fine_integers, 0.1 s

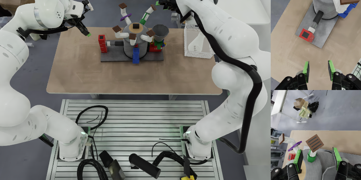R 710 -147 316, 55 62 -56, 24 -76 -60, 62. L 504 287 302, 23 -28 -93, -83 -55 -3, 41. Camera -192 25 1009, 43 -2 -91, 0 -100 2
70995,-14699,31597,-22978,-325,-8207,6238,50400,28676,30242,25985,-14021,5099,4118

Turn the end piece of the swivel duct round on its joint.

71059,-14901,31314,-21909,-2058,-8576,6222,50396,28681,30247,25999,-13994,5086,4079
